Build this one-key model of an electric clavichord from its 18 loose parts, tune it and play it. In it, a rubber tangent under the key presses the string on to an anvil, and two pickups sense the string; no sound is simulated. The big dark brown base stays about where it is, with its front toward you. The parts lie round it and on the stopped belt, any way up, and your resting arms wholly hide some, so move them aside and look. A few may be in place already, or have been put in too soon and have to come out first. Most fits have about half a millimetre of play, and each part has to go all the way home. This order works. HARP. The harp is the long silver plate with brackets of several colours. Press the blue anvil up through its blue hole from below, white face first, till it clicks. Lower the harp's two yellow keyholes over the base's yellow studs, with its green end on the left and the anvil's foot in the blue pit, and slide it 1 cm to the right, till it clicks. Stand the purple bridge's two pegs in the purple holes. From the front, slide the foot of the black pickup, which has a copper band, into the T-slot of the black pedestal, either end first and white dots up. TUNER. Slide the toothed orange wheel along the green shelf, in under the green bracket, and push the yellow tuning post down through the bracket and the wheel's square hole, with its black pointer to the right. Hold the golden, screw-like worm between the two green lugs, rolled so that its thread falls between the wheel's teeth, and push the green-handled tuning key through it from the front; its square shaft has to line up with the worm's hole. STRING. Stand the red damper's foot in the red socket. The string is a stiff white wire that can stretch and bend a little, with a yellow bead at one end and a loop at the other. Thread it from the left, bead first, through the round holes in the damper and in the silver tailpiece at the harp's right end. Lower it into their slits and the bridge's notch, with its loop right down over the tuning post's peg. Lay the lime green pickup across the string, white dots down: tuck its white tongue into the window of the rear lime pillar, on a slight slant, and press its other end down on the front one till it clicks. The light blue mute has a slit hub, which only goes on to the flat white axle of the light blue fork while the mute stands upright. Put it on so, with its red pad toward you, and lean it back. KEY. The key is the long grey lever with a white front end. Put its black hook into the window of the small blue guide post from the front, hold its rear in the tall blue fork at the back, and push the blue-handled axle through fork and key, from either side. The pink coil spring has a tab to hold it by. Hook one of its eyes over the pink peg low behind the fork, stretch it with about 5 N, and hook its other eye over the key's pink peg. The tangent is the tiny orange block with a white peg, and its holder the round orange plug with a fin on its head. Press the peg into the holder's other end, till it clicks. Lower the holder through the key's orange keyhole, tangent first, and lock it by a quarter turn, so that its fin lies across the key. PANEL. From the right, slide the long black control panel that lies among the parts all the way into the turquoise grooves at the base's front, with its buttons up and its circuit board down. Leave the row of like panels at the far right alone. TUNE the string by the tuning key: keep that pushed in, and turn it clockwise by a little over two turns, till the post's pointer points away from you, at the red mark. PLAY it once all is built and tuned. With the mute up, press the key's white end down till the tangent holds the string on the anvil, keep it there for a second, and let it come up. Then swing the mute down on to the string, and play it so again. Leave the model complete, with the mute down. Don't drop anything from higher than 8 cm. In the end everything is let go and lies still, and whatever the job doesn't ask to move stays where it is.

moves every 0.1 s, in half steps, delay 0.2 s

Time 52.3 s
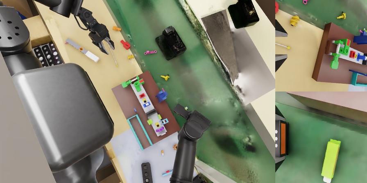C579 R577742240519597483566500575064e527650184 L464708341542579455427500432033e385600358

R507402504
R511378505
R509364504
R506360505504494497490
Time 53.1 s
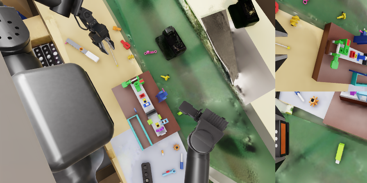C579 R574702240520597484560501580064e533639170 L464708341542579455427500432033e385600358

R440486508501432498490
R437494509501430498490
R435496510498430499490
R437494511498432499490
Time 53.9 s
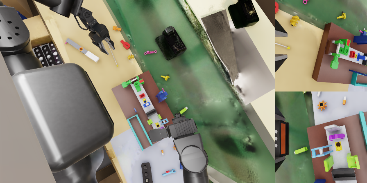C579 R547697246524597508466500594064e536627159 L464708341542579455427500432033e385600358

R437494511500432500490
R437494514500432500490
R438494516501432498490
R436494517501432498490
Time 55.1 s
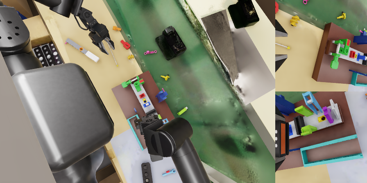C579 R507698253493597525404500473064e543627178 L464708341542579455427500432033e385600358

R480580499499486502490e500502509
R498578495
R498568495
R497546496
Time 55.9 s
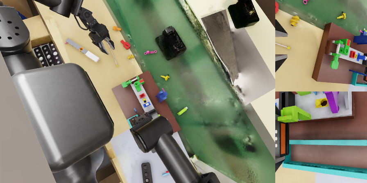C579 R501720253489597523411500454064e541632183 L464708341542579455427500432033e385600358

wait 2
R506498505
R509498509
R511498510
R509498509
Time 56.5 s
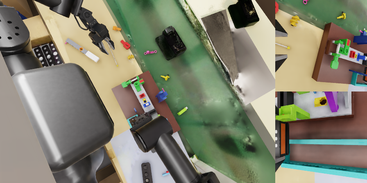C579 R501720254488597522411500454064e541632184 L464708341542579455427500432033e385600358

R508498506
R508498506
R508498506
R509498504
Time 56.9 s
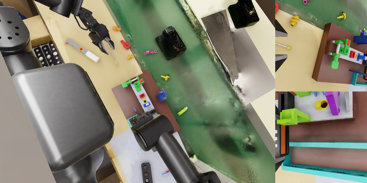C579 R502720255488597522411500454064e541631184 L464708341542579455427500432033e385600358

R511498505
R514500507
R516500508
R516500508
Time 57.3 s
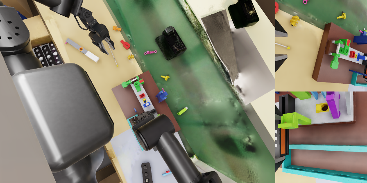C579 R503720255488597523411500454064e541631185 L464708341542579455427500432033e385600358

R514500507
R514498507
R517498506
R516500508
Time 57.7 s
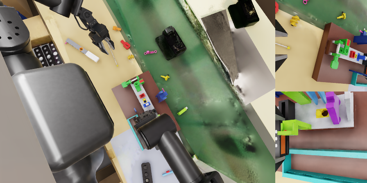C579 R506720257488597523411500454064e542630185 L464708341542579455427500432033e385600358

R516500508
R516500508
R517500506
R515498505
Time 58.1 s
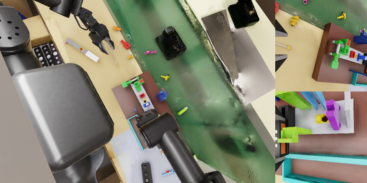C579 R508720258488597523411500454064e543629186 L464708341542579455427500432033e385600358

R517498506
R514500507
R516500508
R516500508
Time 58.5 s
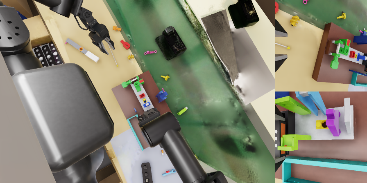C579 R510720259488597523411500454064e543628186 L464708341542579455427500432033e385600358

R517500506
R512498504
R512498504
R509500504
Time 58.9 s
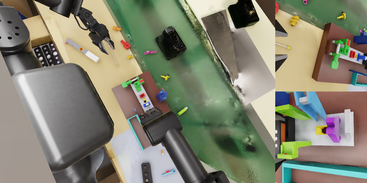C579 R513720260488597523411500454064e544627187 L464708341542579455427500432033e385600358

R509500504
R507500504
R509500504
R506498501
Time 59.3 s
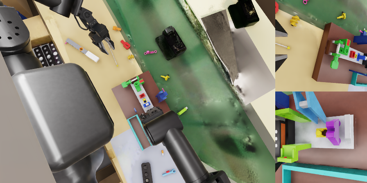C579 R514720261488597523411500454064e544627187 L464708341542579455427500432033e385600358

R506498501
R504500500
R504500500
R504498502
R504498502
R504500502
R504500502
R504500502
R502500501
R500500500
R500500500500500500514
R500500500500500500508
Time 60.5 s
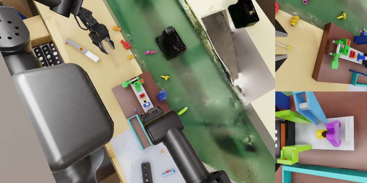C579 R514720261488597523411500454064e544626187 L464708341542579455427500432033e385600358

R498500499500500500505
R496500498
R496500498
R496500498
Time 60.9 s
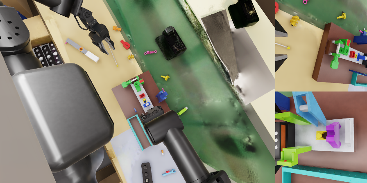C579 R515720261489597523411501454072e544626187 L464708341542579455427500432033e385600358

R497482496
R499462493
R504450497
R505448498
R504468500
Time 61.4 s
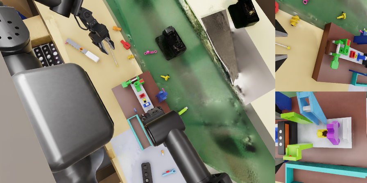C579 R514715260488597522411499454071e545625186 L464708341542579455427500432033e385600358

R503488504
hold
hold
hold
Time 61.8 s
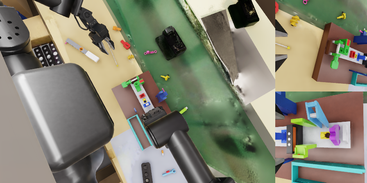C579 R515710260488597523411500455071e545622185 L464708341542579455427500432033e385600358

R500492500499508502500
R500486500496516503500
R501480503495528502500
R501478503494534504500
R502476501495542506500e498504499
R507478495493550505500e503492490
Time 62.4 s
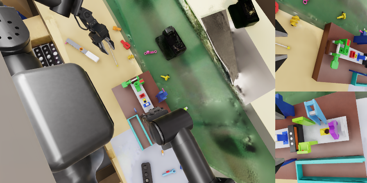C579 R515707259491597521405498468071e545624185 L464708341542579455427500432033e385600358

R524486478491560504500
R531494469492566507500
R534502459492568507500
R533504456492568507500
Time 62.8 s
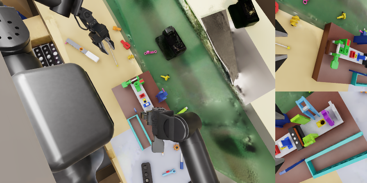C579 R516702257494598519400493506071e544625181 L464708341542579455427500432033e385600358

R529504452494570508500
R528504453494568508500
R526504453494568508500
R527504455494568508500
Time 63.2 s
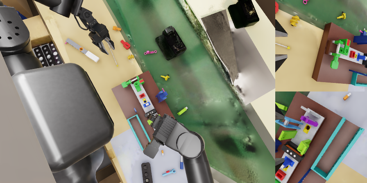C579 R523702249498599517417489554071e540624167 L464708341542579455427500432033e385600358

R526504453494568508500
R526504453495568506500
R525502454496568507500
R523502453496568507500
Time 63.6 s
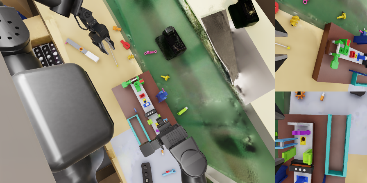C579 R530702240501599513454488588071e535623154 L464708341542579455427500432033e385600358

R526502453497568505500
R523502453500568504500
R524502456502568505500e470492462
R524502456502566505500e471494468
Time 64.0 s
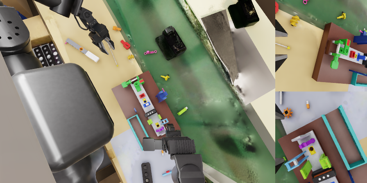C579 R536702232503599511503489599071e529620145 L464708341542579455427500432033e385600358

R524504456502568505500
R522504455502568505500
R522504460504566504500
R523506462504566504500
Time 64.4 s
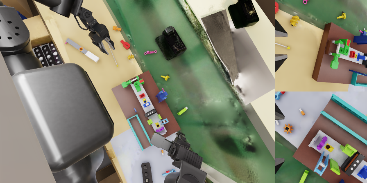C579 R542702223505599511551488585071e525618139 L464708341542579455427500432033e385600358

R520512465503568504500
R519516471505568503500
R512522481507566504500
R512526481507566504500
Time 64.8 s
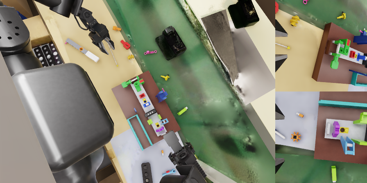C579 R547704215508599511586488549071e523619137 L464708341542579455427500432033e385600358

R508534488509568504500
R506540487510568503500
R500548491510566503500
R495552493511566505500
